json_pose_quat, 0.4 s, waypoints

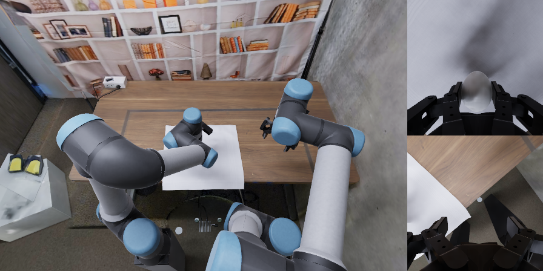R 322 -248 317, 0 -2 -100, -67 -75 1, 85. L 438 77 63, 0 0 -100, -70 -71 0, 40. Camera -152 29 1062, 57 0 -82, 0 -100 -1
{"right": {"position": [0.322, -0.248, 0.317], "rotation": [0.008, 0.934, -0.356, 0.002], "gripper": 0.085}, "left": {"position": [0.438, 0.077, 0.063], "rotation": [0.000, 0.925, -0.381, 0.002], "gripper": 0.040}}

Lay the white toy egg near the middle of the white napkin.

{"left": {"position": [0.436, 0.077, 0.031], "rotation": [-0.001, 0.924, -0.383, -0.001], "gripper": 0.066}}
